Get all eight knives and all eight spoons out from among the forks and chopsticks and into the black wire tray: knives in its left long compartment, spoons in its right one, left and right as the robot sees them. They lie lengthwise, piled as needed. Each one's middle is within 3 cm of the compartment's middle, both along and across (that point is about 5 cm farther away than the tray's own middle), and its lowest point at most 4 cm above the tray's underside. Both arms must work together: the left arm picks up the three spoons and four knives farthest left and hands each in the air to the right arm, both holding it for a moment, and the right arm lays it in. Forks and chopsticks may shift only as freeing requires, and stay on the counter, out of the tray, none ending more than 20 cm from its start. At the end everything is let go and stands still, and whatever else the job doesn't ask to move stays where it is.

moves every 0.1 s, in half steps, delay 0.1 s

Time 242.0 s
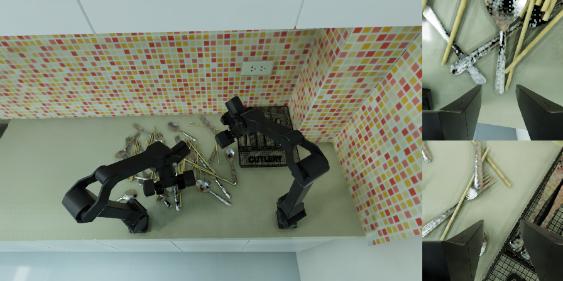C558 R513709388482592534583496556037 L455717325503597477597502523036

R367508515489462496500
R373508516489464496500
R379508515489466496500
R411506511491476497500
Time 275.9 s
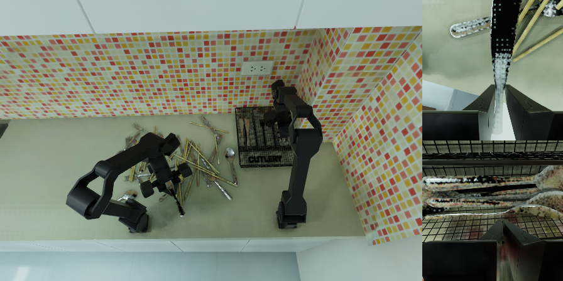C558 R581719407538592508500491600001 L457711323520589459588502548009

R502506500
hold
hold
hold
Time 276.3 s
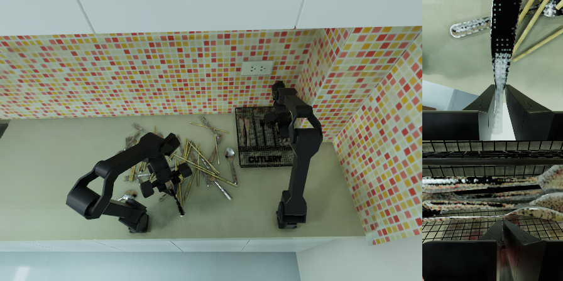C558 R582721407538592508500491600001 L457711323520589459588502548009

hold
R504502501
R511504502
R512508500
R512514498
R504516499
R502516500
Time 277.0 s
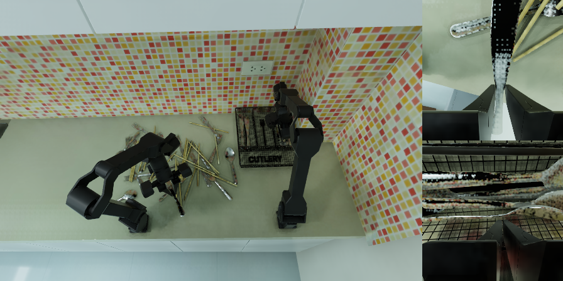C558 R583722407537592509499491600002 L457711323520589459588502548009

R504516499
R504516497
R501512494
R498508490
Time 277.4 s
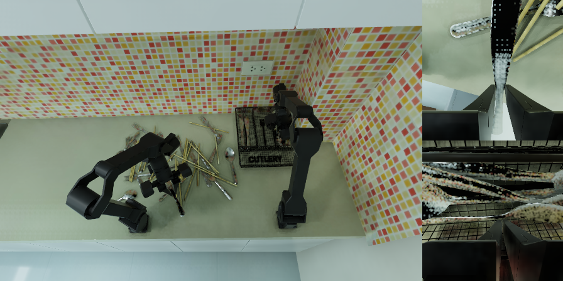C558 R583724408537592510499490599002 L457711323520589459588502548009

R498508486
R495504485
R496500487
R497500484
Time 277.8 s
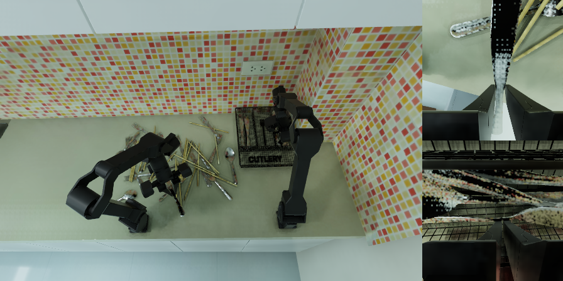C558 R583726405537592508499492600002 L457711323520589459588502548009

R499502482
R499500480
R499500480
R499500482
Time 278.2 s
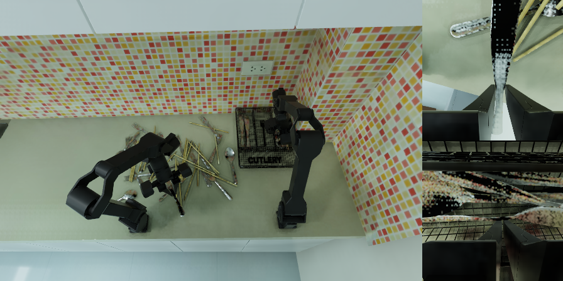C558 R582725402537592509499491600002 L457711323520589459588502548009

R499500482
R499500484
R501500492
hold
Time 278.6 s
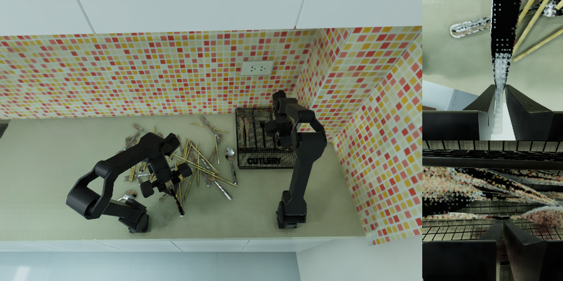C558 R582725398537592508499491600002 L457711323520589460588502548009

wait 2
R500496500
R500492500
R500482500
R500472500
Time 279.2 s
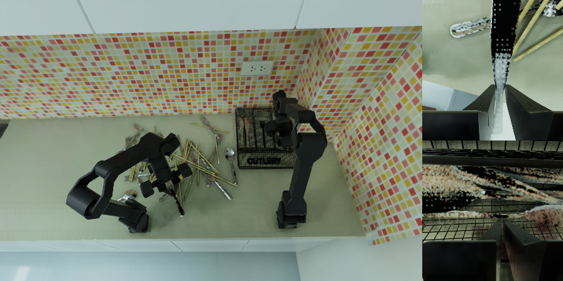C558 R582724398537592508499492600002 L456711323520589460588502548009

R496460501
R494454501
R473452497
R456454491
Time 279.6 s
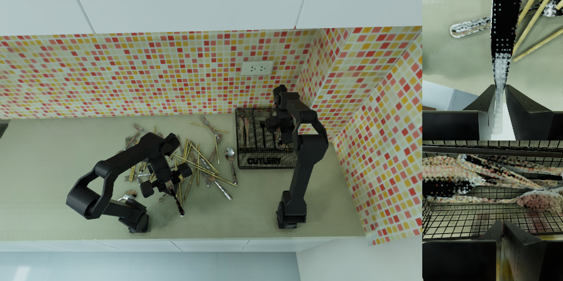C558 R581716398537592508499491600002 L456711323520589460588502548009

R422464485
R399472479
R385478469503504508500 L511498516504496501491
R384478463509510515500 L520494531505492505491
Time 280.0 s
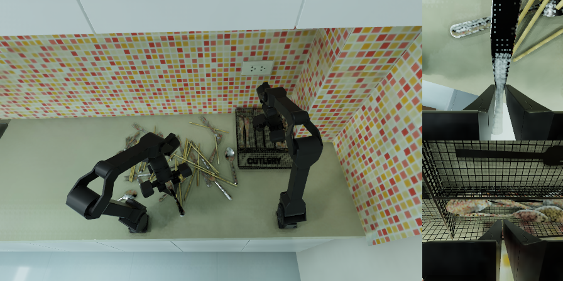C558 R564709395537592509499491600002 L457711323520589460588502548009

R386480449516520532500 L542488570512486512491
R384482437522528547500 L559484597515480518491
R386482428524534557534 L570480614519478519491
R386482426522536559534 L573480617519476519491
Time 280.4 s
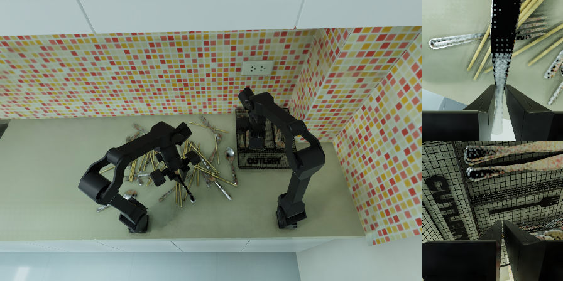C558 R541705384517597516518481596009 L466709338515594469582506557009

R386482424513538563520 L573480619521474517491
R388480426507538566500 L573480617523474516491
R395486431503532562500 L570480614523476514491
R400494438500528557500 L567480608520476513491
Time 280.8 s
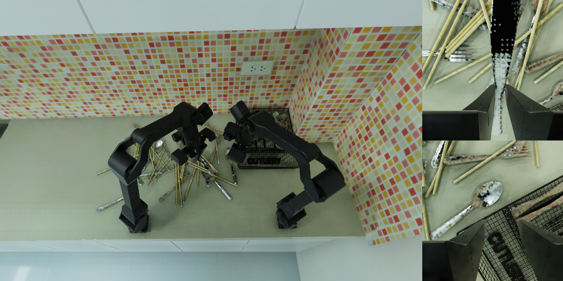C558 R519701369481595526550487585036 L480706362507599485570506571009

R428504462499518539500 L548486577514482508491
R454510481500512522500 L531490551509490505491
R481508495501504508500 L514496522505496503491
R496502499 L503498508
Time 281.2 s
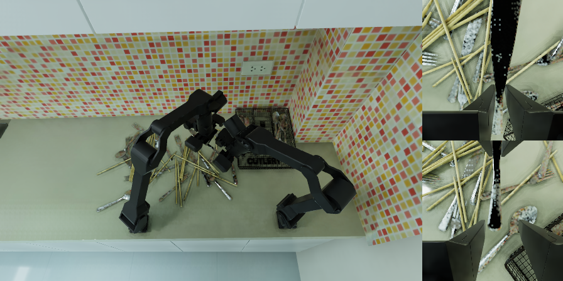C558 R506702362463588530562500578036 L489704376501600494562504578009

hold
hold
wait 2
R496508503500502500493
R493514505500502500493
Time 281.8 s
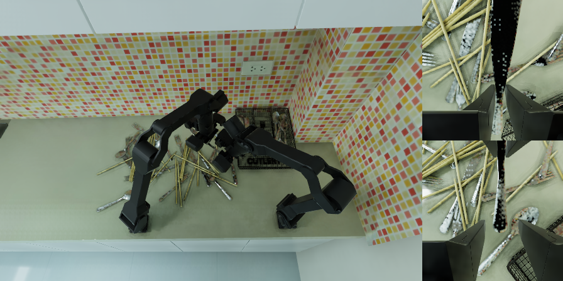C558 R506702362463588530563500578036 L489704376500600494562504578009

R485524509
R484532513498502500500
R488526510
R491518506
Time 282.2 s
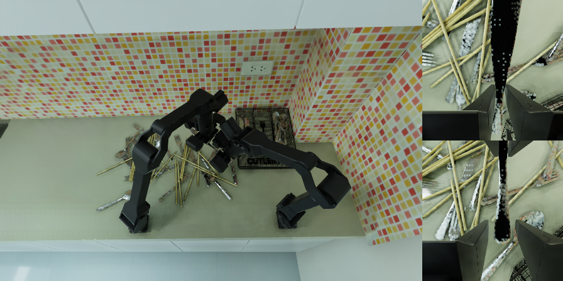C558 R503707364463588530563500577029 L489704376500600494562504578009

R496510503500500500471
R498504502500500500471
R500502500500500500484
R500500500500500498486
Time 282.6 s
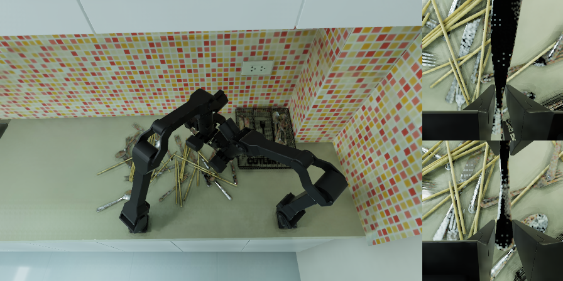C558 R503709364462588530563501577015 L489704376501600494562504578009

R500502500500500498486
R500500500500500500486
hold
hold
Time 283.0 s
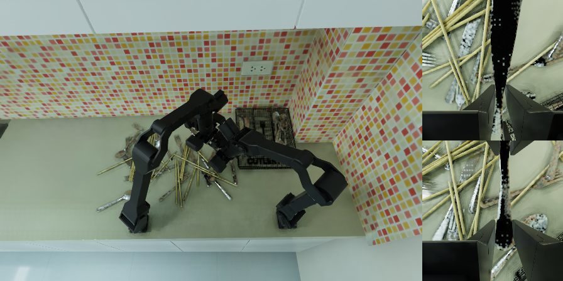C558 R503709364463588530563500577015 L489704376500600494562504578009

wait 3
L500500500500500500518
L500500500500500500518
L500500500500500498516
hold
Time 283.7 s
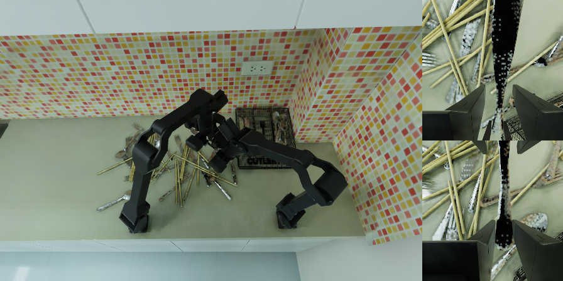C558 R503709364463588530563500577015 L489704376500600494562504578028

hold
hold
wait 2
L496490503
L493478507
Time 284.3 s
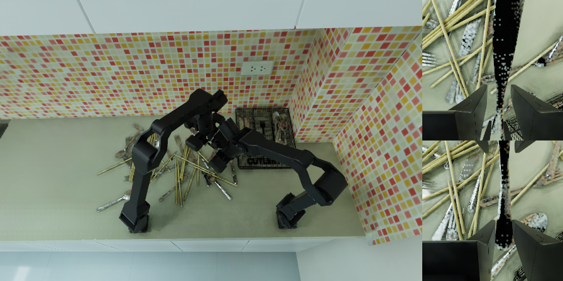C558 R503709364463588530563500577015 L489704377501600495562504579025

R514500510496512499490 L468472505502512500500
R528498522494524499490 L445470501502522502500
R556496543486548498490 L413494491504542501500
R577496558479566497490 L391514478506556499500
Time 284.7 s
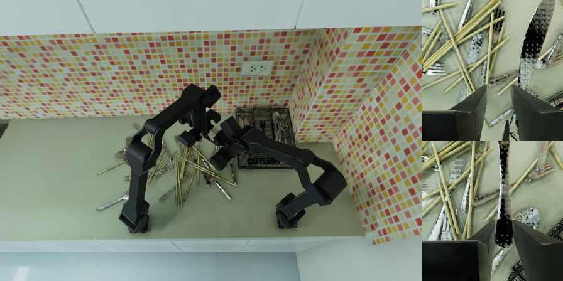C558 R507709367467589531572502569015 L481699377501600495570503572025

R591502570477580496490 L378528472508566499500
R593508571479582495490 L376530473508568499500
R581524559485570496490 L373532469506566501510
R565532550489556496490 L373534469506568501510
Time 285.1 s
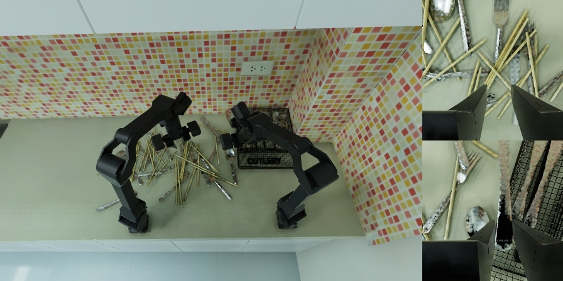C558 R522710379485594530596506528015 L460703372502600498592499540025

R535544528493532497490 L375532469509568503505
R515548514498514500490 L377532468509570503500
R502548502 L380530472509566505500
R500542502 L386530473507562503500
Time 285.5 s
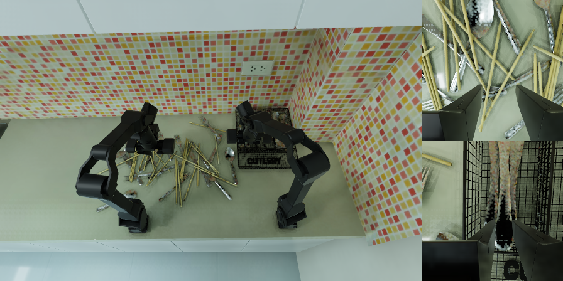C558 R531719385495596528600504501015 L432709364503600502599497487036

R498528500 L417522480505544503500
R498518500 L447514487504528501500
R498508500500500500514 L479506495502512500500
R500502500500500500511 L494502499
